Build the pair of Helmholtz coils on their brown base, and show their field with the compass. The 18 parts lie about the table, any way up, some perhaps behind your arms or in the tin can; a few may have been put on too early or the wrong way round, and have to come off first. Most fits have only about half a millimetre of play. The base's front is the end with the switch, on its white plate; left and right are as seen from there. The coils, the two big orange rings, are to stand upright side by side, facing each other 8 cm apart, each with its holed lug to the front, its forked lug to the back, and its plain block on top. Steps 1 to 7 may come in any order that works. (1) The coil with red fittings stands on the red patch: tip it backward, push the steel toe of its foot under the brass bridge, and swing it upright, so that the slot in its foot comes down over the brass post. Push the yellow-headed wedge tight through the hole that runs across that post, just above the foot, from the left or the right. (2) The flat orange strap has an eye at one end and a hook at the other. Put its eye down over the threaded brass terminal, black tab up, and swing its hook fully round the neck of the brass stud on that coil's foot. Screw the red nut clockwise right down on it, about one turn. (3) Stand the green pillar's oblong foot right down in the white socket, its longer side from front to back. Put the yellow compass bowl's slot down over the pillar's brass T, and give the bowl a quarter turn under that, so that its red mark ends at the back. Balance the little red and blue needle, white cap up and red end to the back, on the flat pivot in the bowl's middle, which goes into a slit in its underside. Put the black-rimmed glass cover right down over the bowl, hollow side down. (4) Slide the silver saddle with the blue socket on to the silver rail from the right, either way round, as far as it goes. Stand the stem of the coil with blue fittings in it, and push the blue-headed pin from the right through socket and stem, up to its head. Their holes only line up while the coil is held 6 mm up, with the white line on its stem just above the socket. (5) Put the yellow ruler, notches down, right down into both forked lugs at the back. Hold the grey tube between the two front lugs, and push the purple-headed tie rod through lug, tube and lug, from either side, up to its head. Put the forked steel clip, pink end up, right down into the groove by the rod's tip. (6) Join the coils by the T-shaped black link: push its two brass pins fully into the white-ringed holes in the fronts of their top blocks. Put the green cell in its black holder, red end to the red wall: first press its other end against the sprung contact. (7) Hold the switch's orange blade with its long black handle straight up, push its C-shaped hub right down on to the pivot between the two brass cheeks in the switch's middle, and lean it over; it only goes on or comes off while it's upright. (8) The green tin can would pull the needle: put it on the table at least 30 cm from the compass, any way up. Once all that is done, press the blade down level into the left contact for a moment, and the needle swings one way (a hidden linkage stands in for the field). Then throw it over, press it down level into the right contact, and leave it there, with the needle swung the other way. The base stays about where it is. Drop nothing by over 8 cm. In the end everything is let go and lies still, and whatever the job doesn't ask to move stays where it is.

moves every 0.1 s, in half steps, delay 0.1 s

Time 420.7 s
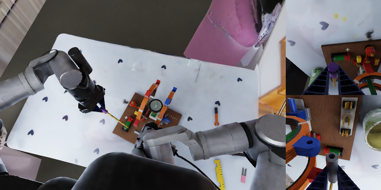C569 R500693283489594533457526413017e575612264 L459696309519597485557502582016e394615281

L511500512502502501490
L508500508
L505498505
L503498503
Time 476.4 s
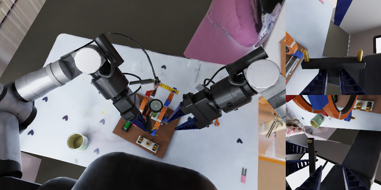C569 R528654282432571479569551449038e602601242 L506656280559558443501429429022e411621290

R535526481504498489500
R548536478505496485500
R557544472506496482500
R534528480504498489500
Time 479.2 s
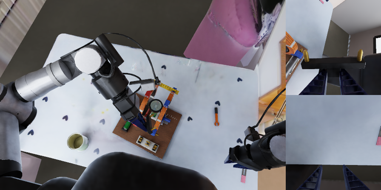C569 R590698252481598494592516464038e613591209 L506656280559558443501429429022e411621290

R529526475501500494500
R545536473504498491500
R556542460501498487500
R535526473500500492500
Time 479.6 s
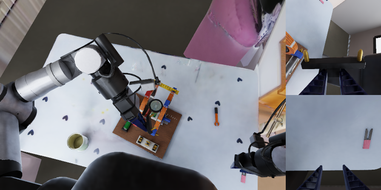C569 R598705248487599496593511466038e613591206 L506656280559558443501429429022e411621290

R533526476501500494500
R547536472502498491500
R557542462501498487500
R535526473500500492500
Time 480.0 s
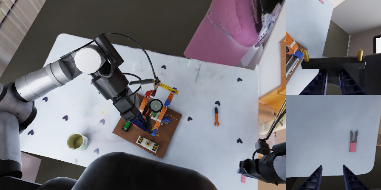C569 R606711243494600499594505467038e613591205 L506656280559558443501429429022e411621290

R533526474501500494500
R547534472504498491500
R542532467502500491500
R518516479 L501504506504492509490
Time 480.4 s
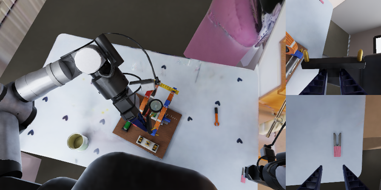C569 R614716239500600501595501468038e613592203 L506656280559558443501429429022e411620290

R503506493 L503510512509484519490
R499502496 L504514516510480526490
R499502496 L504516516511480528490
R501502496 L504514518513480528490
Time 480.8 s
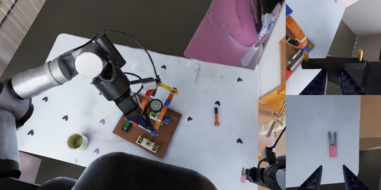C569 R615717239500600501595500468038e613592203 L506659284555571456524436427022e411615292

R501502496 L504514516513478528490
R499502496 L504516518513478528490
R499502494 L504516516513480528490
R499502494 L504516516511480530490
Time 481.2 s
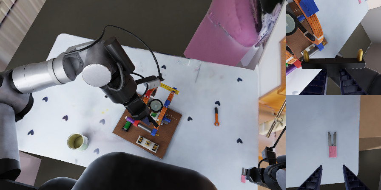C569 R615717239500600501595500467038e613592203 L507662288545585471549450429022e416609295

R499502496 L504514516511480530490
R499502496 L504514518511478528490
R499502494 L505516519513478528490e554490512
R499502496 L505516519513478530490e562492510
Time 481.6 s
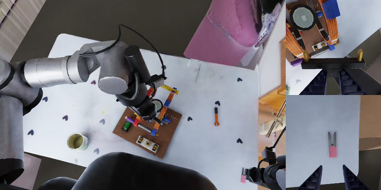C569 R615717239500600501595500468038e613592203 L507665292529595484570468436022e425604298

R499502496 L506514517511480528490
R499502494 L505508511506488517490
R499502496 L502508510505490513490
R499502496 L501510512506486517490
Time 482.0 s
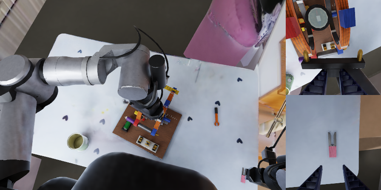C569 R615717239500600501595500468038e613592203 L508668294515598492580483443022e435603299

R499502494 L503508512508488517490
R499502496 L502506510507492511490
R499502496 L502506508505490511490e527478500
R499502496 L502508510505488513490e533474498
